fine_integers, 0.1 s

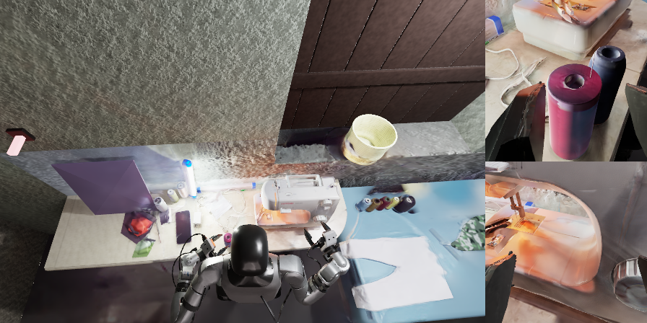R 170 -280 205, 89 38 -26, 38 -92 -4, 80. L 127 113 129, 54 -80 -25, -83 -56 1, 51. Camera -91 40 1217, 50 -1 -86, 0 -100 1
17027,-28031,20522,-22678,-4158,-17201,7980,12689,11313,12931,18687,-9733,14374,5137

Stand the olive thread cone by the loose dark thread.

17025,-28016,20542,-22669,-4168,-17206,7980,12388,12270,15605,18530,-9767,14583,5073
